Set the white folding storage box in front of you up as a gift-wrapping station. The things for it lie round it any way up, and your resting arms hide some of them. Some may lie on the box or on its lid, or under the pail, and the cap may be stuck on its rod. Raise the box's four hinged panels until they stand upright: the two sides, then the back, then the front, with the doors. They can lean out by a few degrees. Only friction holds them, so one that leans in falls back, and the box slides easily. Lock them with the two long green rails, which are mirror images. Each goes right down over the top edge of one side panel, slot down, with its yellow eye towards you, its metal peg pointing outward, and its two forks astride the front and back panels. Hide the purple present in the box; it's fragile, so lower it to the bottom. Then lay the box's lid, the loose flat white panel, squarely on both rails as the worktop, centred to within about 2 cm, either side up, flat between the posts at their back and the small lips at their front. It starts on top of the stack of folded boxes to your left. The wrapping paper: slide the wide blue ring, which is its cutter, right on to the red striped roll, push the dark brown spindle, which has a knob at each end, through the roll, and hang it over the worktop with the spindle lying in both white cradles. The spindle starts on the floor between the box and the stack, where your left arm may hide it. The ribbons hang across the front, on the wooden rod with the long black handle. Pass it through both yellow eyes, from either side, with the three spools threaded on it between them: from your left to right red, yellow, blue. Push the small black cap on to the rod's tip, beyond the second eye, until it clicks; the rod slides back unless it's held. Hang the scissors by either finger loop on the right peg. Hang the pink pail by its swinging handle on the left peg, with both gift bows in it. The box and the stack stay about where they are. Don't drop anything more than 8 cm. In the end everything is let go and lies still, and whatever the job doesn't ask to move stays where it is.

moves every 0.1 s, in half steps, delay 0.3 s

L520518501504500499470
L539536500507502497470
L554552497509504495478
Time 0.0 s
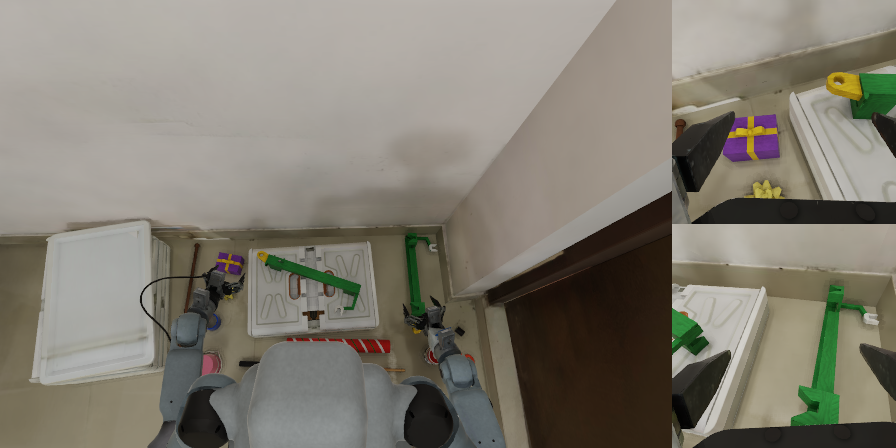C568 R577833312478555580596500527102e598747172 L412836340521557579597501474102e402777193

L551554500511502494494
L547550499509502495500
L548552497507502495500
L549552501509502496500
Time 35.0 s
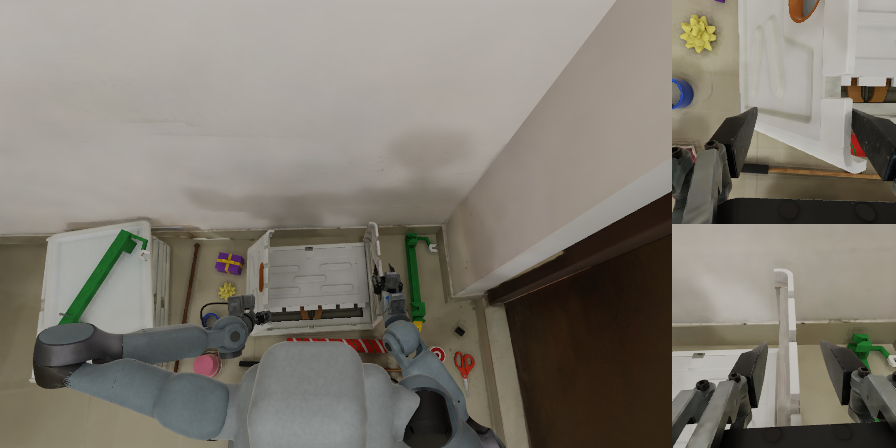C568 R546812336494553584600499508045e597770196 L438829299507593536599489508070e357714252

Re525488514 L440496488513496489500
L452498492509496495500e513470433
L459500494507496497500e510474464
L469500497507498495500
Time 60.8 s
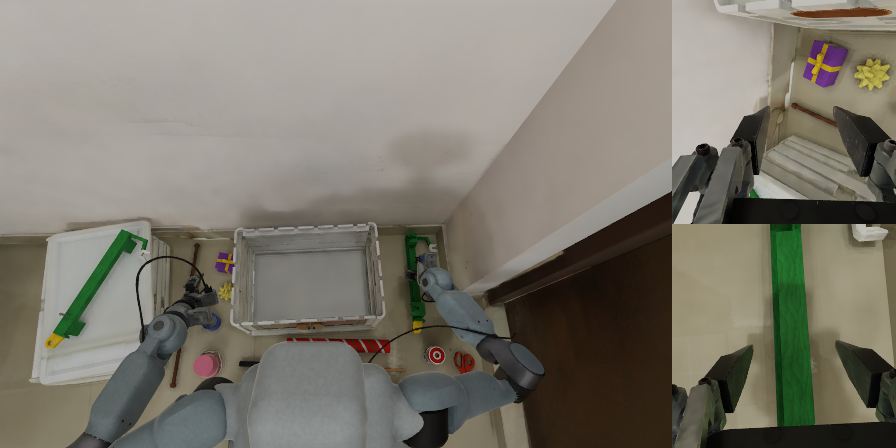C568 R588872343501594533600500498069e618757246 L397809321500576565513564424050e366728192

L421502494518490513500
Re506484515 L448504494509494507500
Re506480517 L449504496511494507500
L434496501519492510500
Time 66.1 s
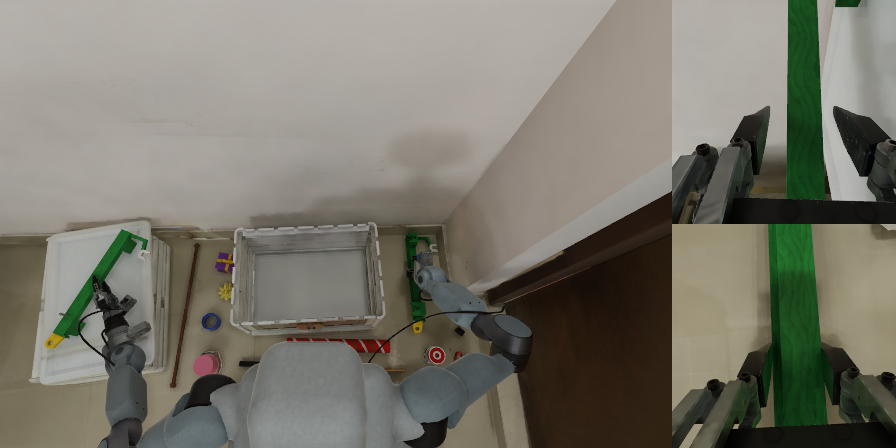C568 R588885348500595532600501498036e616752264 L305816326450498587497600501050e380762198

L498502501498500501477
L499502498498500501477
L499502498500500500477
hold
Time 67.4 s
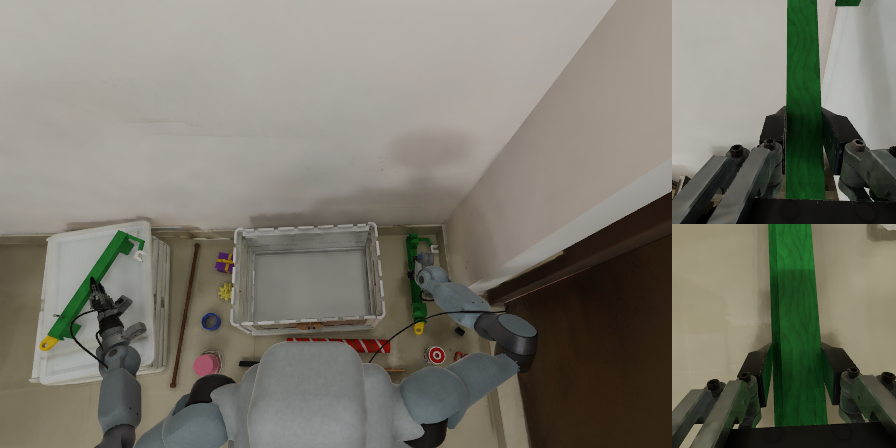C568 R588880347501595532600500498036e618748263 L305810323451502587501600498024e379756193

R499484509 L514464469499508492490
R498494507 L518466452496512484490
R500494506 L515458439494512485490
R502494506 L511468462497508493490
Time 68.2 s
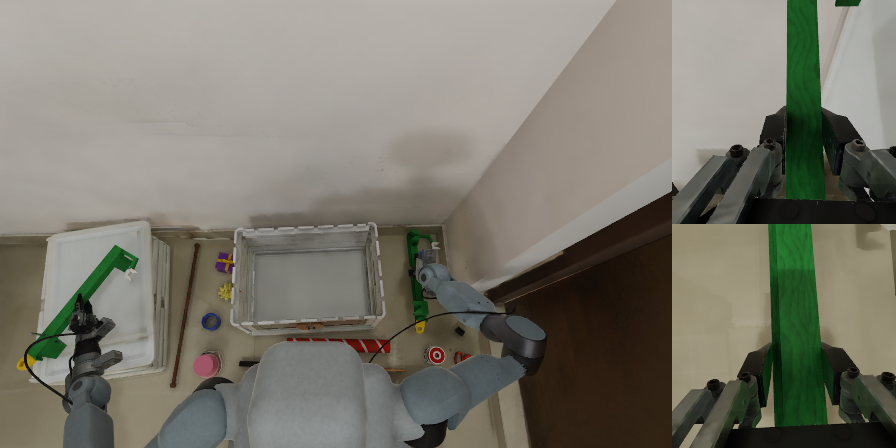C568 R587874347500595532600501498036e620745262 L311795306464514592518598492024e381733174

R500496506 L520468467495508487490
R500496506 L537462462492510479490
R500496506 L529460463494508483490
R498496507 L541470502493504481490
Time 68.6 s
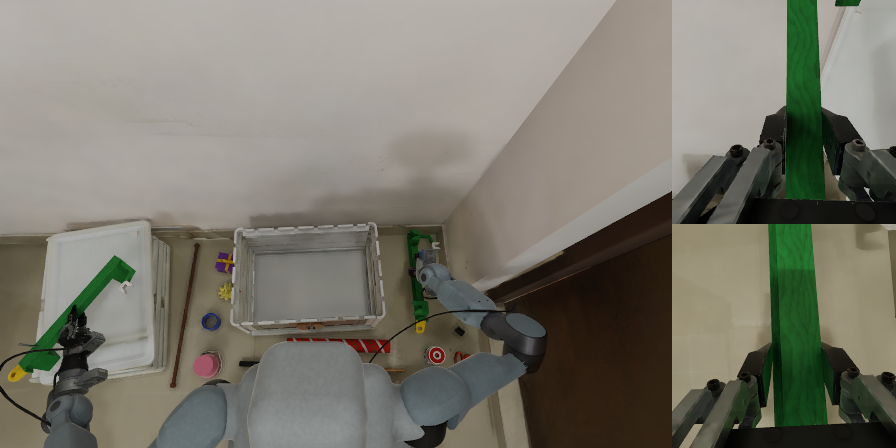C568 R588874347501595532600500498036e620743263 L313789297471519594525596488024e383723169

R498496507 L555478533491498476490
R500496506 L559478542492500479490e492448507
R500496506 L559482548493498481490e488456513
R500496506 L556490552490494480490
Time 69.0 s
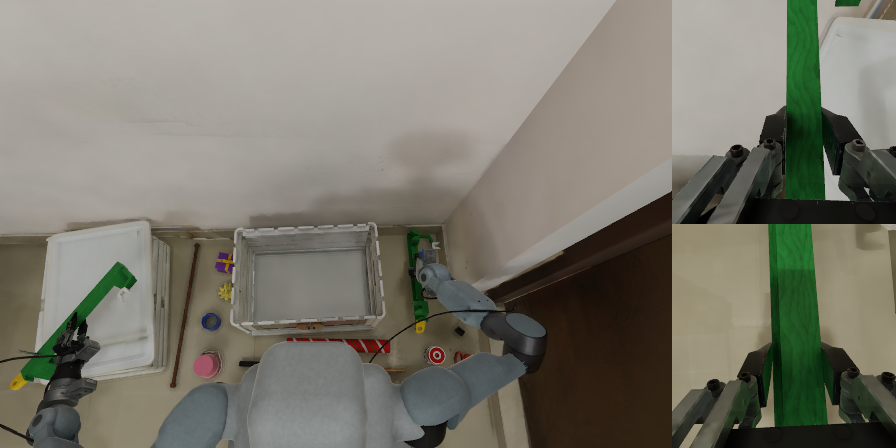C568 R588874347500595532600500498036e620743263 L320783291479530593542589481024e386711165

R500496506e501490508 L566488561490496480490
R500496506e500490511 L546488542496500489490
R501496504 L545488541496500489490
L547494544491494482490
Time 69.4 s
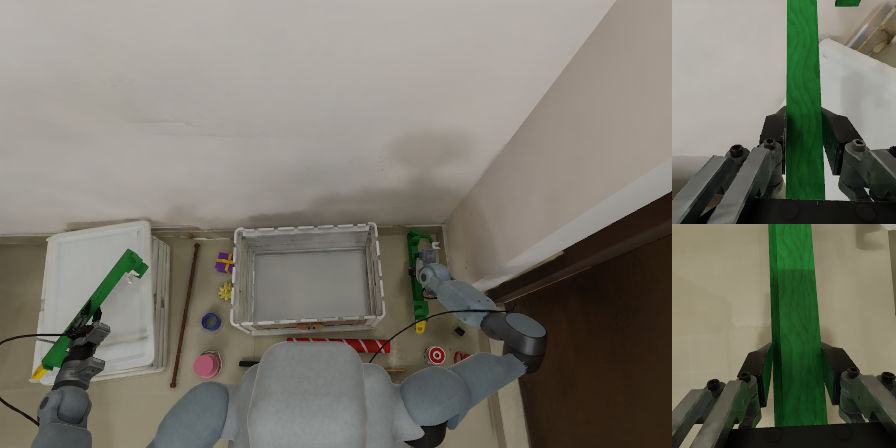C568 R588874347500595532600500498036e620743263 L328781299479538590554581478024e384703167

L564486561492496479490
L547486544496500489490
L543488539496498489490e481490522
L547492544491494482490
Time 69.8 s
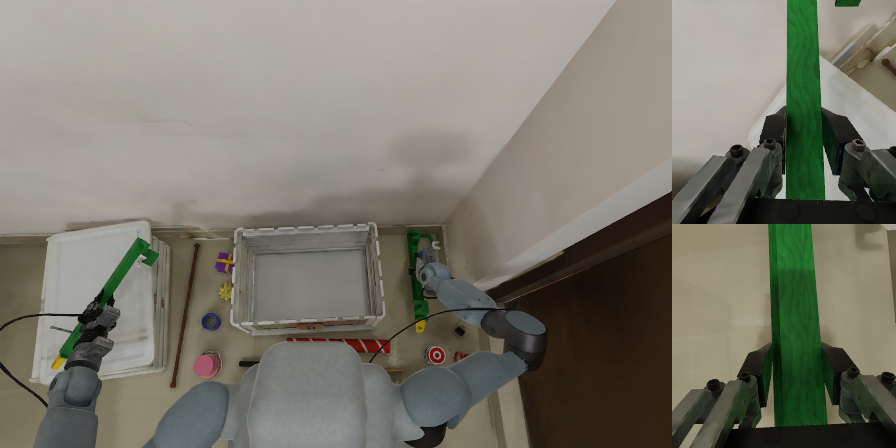C568 R588874348500595532600500498036e620742265 L338780308481547586566571476024e381701170

L565488559490496480490
L543488541496498489490
L543488539498498488490
L547492544493494481490
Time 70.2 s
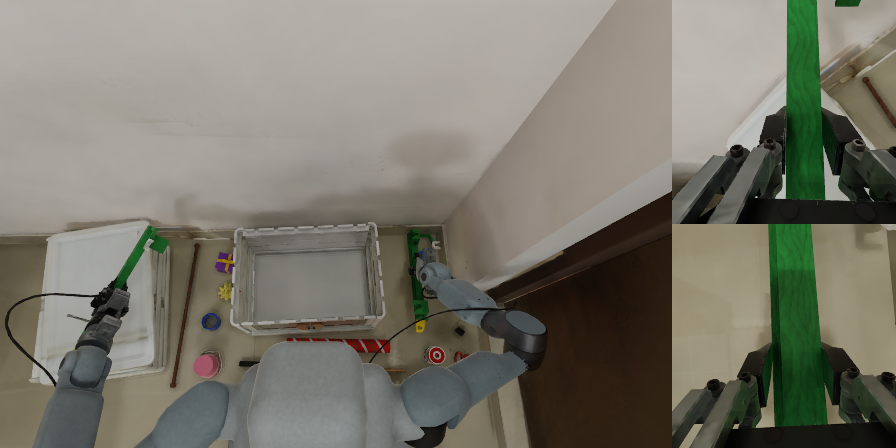C568 R588874348500595532600500498036e620742265 L347779317483554582575562475024e376701175

L565486559492496479490
L543486539496498489490
Re499492509 L545496530496496491490
Re499490509 L556510528494492483490e475498541
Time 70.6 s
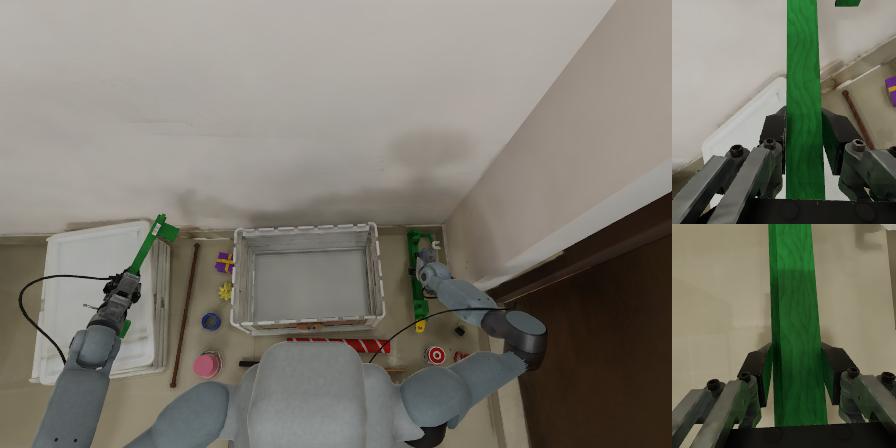C568 R588874348500595532600500498036e620742265 L355779325486560578583551476024e371703181

L578512537494494479490e469496554
R497502497 L544508520496496491490
R497502499 L543516507497496493490
L555530503496490489490
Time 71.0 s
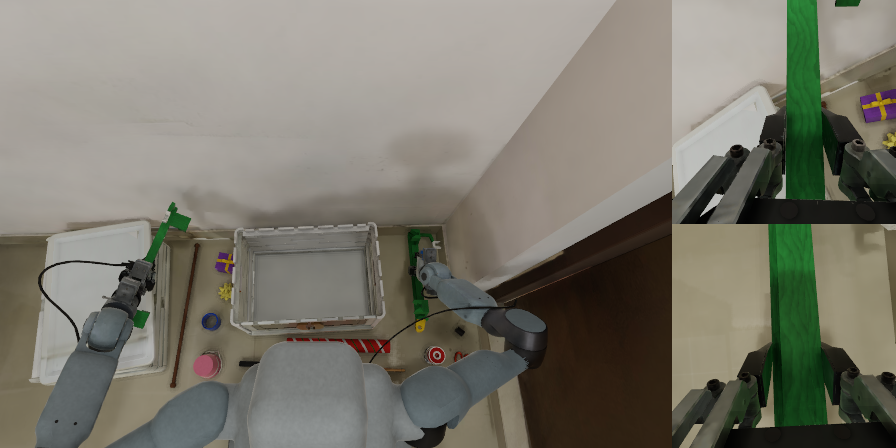C568 R588873348501595532600500497036e620741266 L365779332489565575589539478024e366705189

L574538504494492485490e480492544
L552522502496496491490e487482533
L547526499497496493490
L554532501498492488490
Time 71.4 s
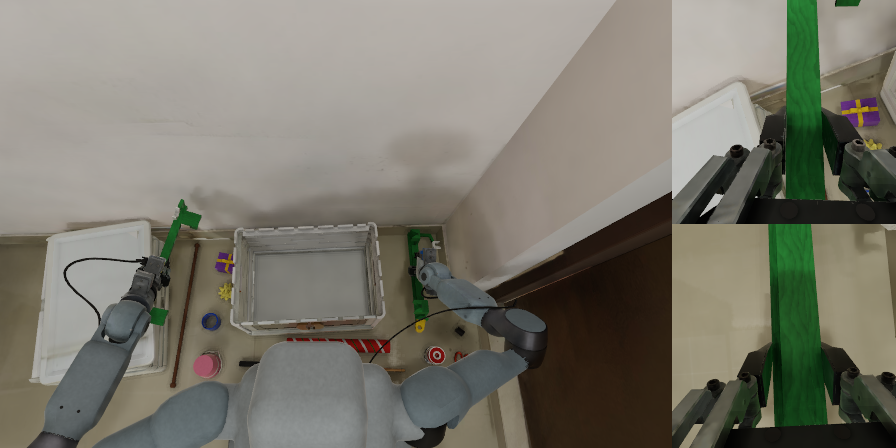C568 R588873348500595532600500497036e620741266 L375784334490568572593531484024e362705195

L572540498494492485490
L548522501497496493490
L550522502499496492490e488494541
L556532500498490488490e484496555
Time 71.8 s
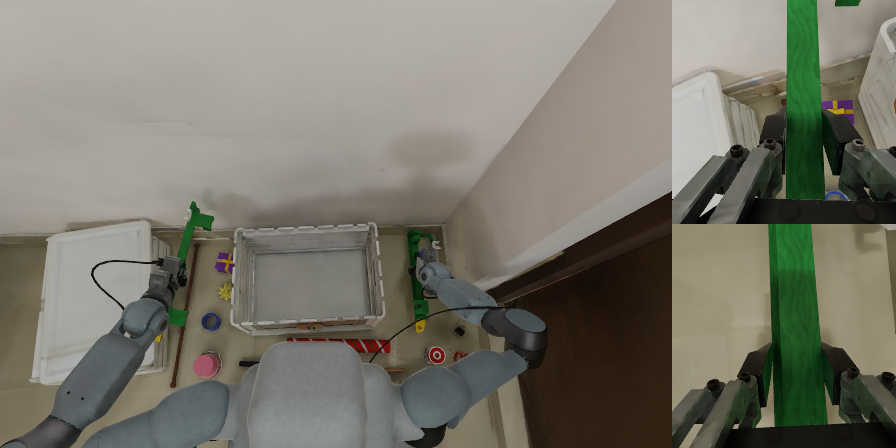C568 R588873348500595532600500497036e620741266 L383790333491571570596525488024e360704202

L573542496494492485490
L548526497496496491490
L546526498496496491490
L551530500496492489490
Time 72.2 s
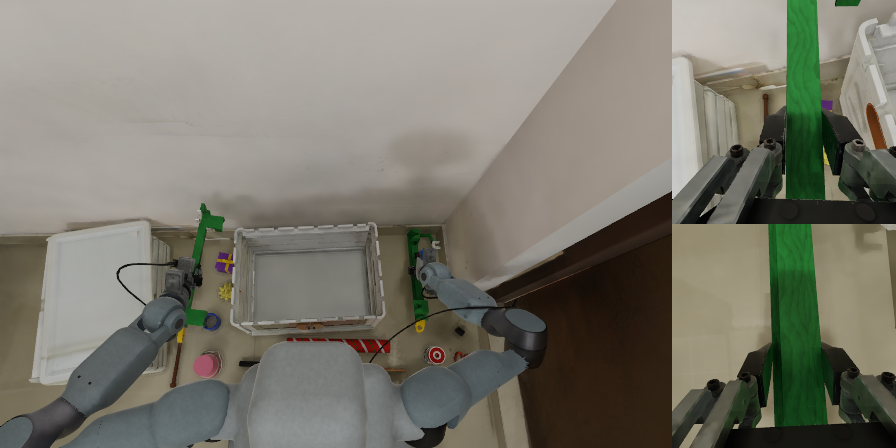C568 R588873348500595532600500497036e620741266 L394797334492573568599516495024e356705212

L559532497496494489490
L548526497496494491490
Re501492508 L529514498498498494490
Re499492509 L523510500499498496490
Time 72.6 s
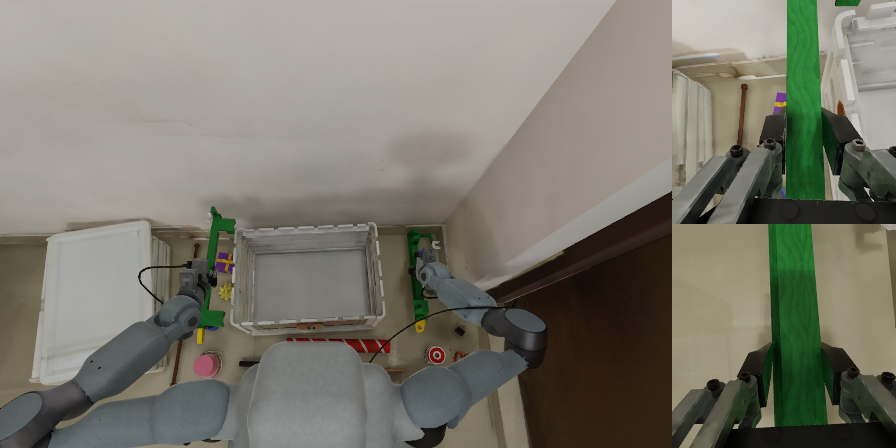C568 R588873348500595532600501498036e620741266 L402802334494575565600509499024e355707221

L523512500499496496490
L527514498498498494490
L521510499
L517508500499498496490
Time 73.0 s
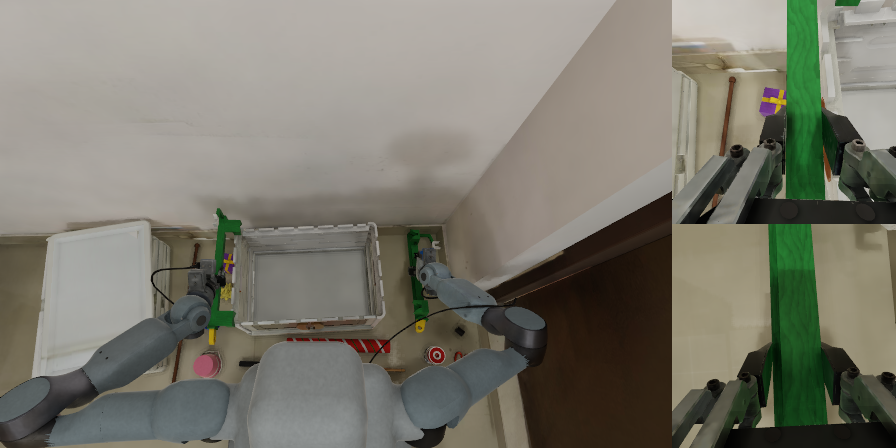C568 R588874348500595532600500498036e620740267 L408806333494577564600505503024e354709228

L517508500
L515508501499498498490
L515508499499498496490
L513506499
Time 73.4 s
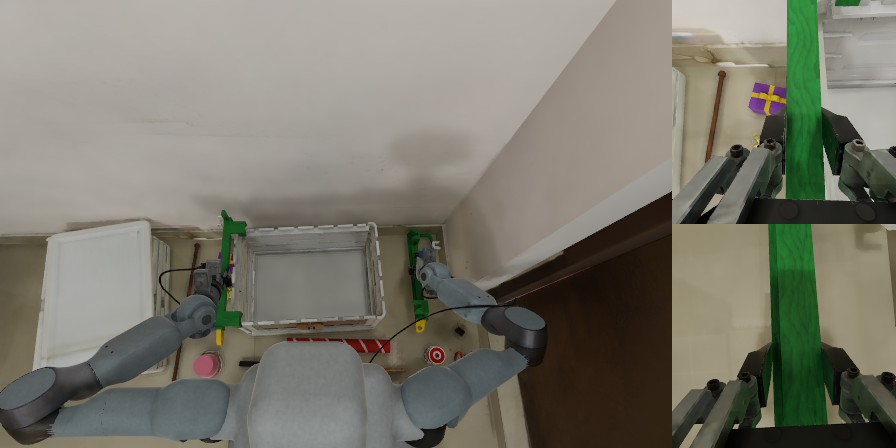C568 R588874348500595532600500498036e620740267 L413809333496578563600502505024e354710232

L506502500
L504500500
hold
hold
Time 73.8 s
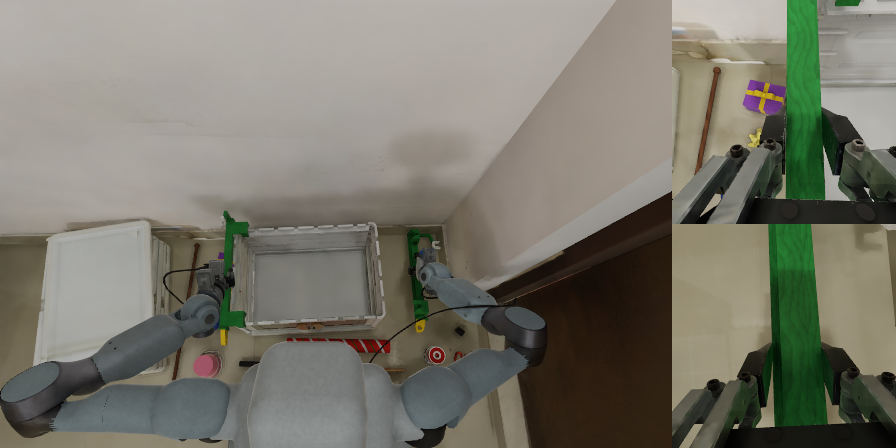C568 R588874348500595532600500498036e620740267 L415810333496578562600500506024e354711235

L504514500503498501490
L505530502
L509534496
L508524499
L511518500
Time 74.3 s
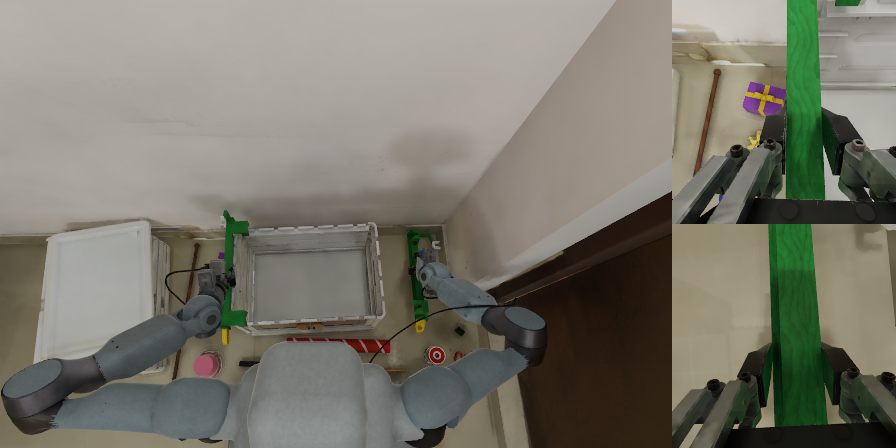C568 R588874348500595532600500498036e620740267 L416812334496577563600500507024e354712237

L511518500
L506518500
L503518501
L500516500
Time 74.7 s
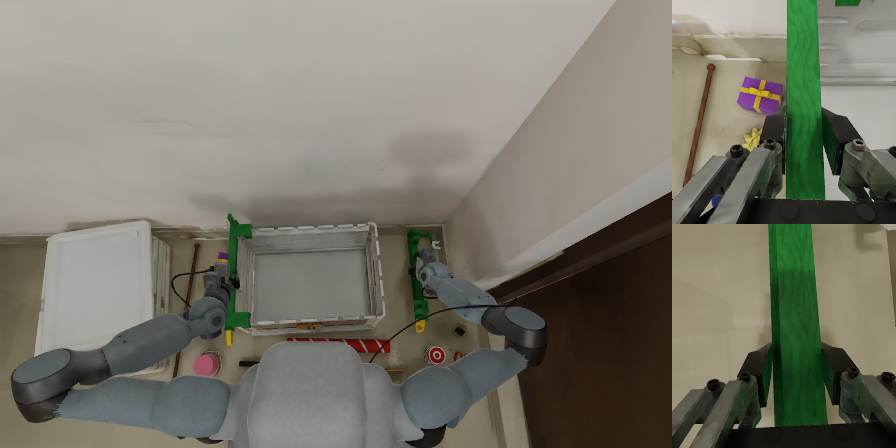C568 R588874348500595532600500498036e620740267 L417817333495578563600500507024e354714242

L500516500
L500512500
L500512500
L500514500
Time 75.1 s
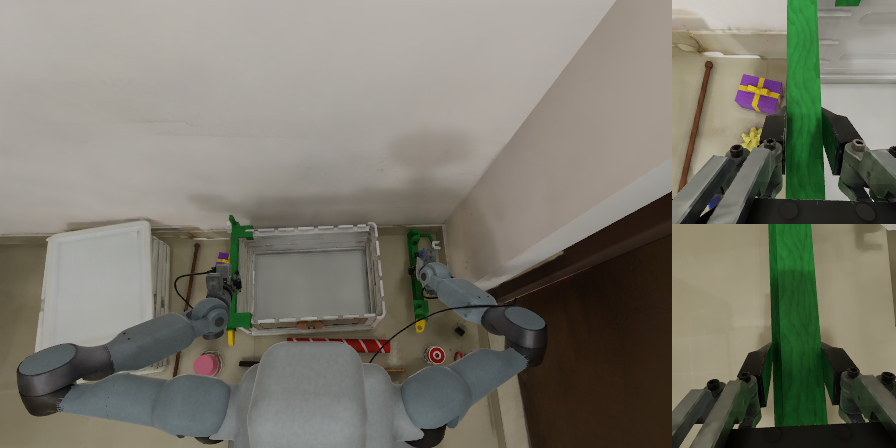C568 R588874348500595532600500498036e620740267 L418820334495578563600501507024e355715244

L502512499
L500512496
L498510494
L497510493
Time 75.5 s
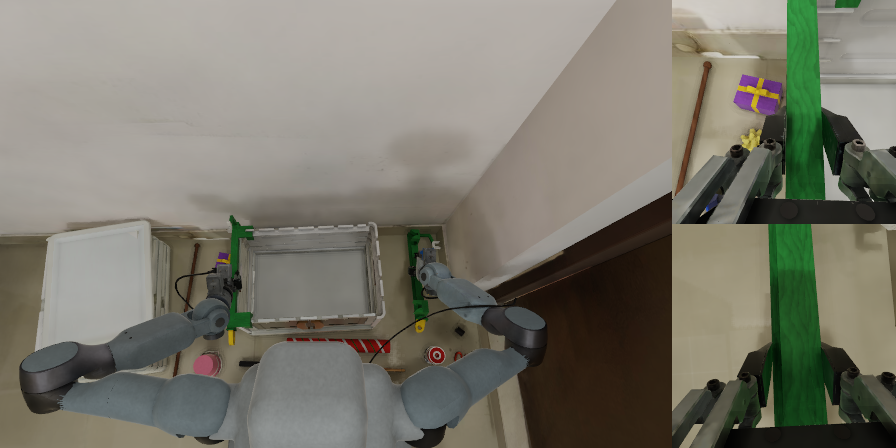C568 R588874348500595532600500498036e620740267 L417821334495577564600500507024e355715245

L497510493
L497510493
L497510493
L497510493
L497510493
L497510493
L497510493
L497510493
L497510493
L497510493
R499470498 L497510493498500501527
R501440497502498499490 L497510493498500501527
R503446501 L498508494498500501523
R499428498509492495490 L503476480500500500507
R501400491514484491490 L506450459
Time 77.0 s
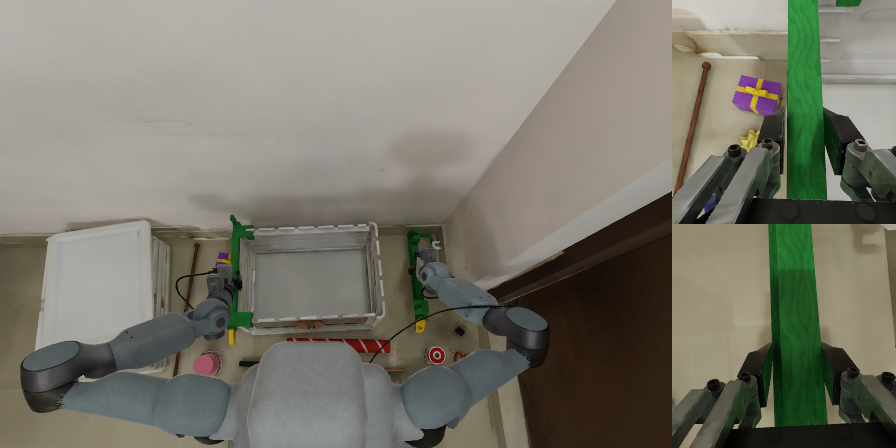C568 R587872347500595532600501498036e621739267 L418822334495577564600500507026e355716246

R504384488520478490490 L540428465498500490531
R501388485524476489490 L575418482497498480531
R495394481523474487490 L595420507496496474522
R491396482523472487490 L601428519496496472506
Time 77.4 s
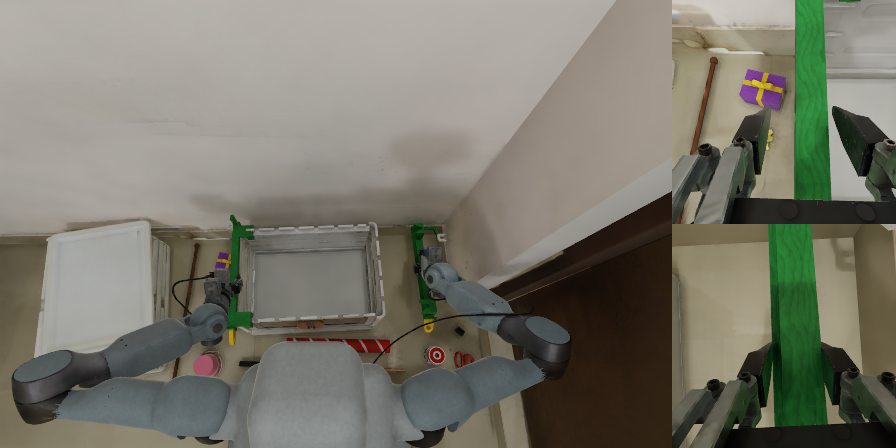C568 R590853347503592540600495505036e627729258 L418817329495578562600500508053e354713241

R477410485521470488490 L603430529496498472500
R465424486517470489490 L600430528496496472500
R453448488512472491490 L583438526498496477500
R456464491510476492490 L570450521499498481500
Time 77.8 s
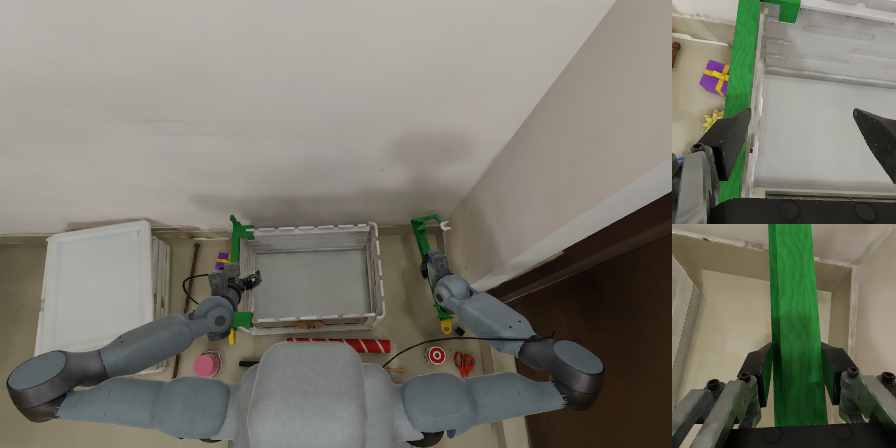C568 R591834345503584554597484520036e632718245 L433805329505581559598485512079e354713241

R456472491509478495490 L562456517498498484500e509518535
R472482494505486496490 L541470512498498490500e506516521
R471482496505486496490 L541472512499498487500
R463478497506482493490 L551468511496498484500
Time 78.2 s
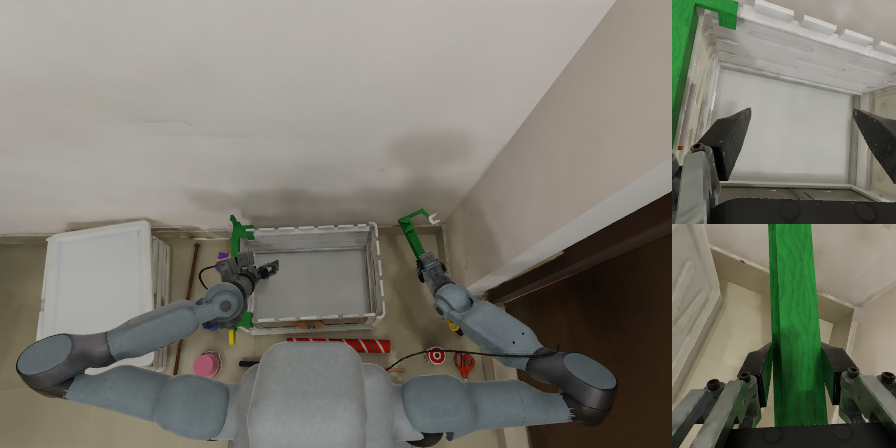C568 R582821343496578563588473538036e633713238 L452792333519581556593467517079e356714252

R456474495508478493490 L562458517497498482500
R471482496505486496490 L540470515499498487500
R472484494505486496490 L539472513498498488500
R464480496508480493490 L552466514496496484500
